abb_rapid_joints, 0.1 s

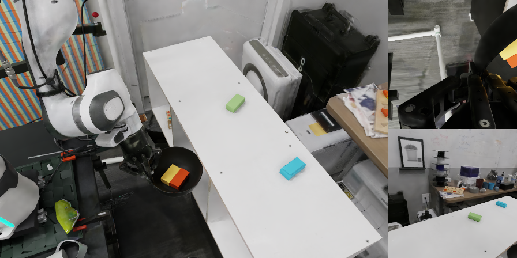R joints -109 -45 134 -157 -26 185 148, 351 15 213, 16 -45 -88, 99 3 16, 6. Camera 339 -445 974, 20 61 -77, 95 -31 0
MoveAbsJ [-109.3,-45.1,134.0,-156.9,-26.0,184.6,148.5], vmax, fine, tool0;
g_MoveTo 5.6;

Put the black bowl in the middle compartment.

MoveAbsJ [-115.9,-56.2,137.1,-148.9,-29.2,194.1,143.9], vmax, fine, tool0;
g_MoveTo 0.5;
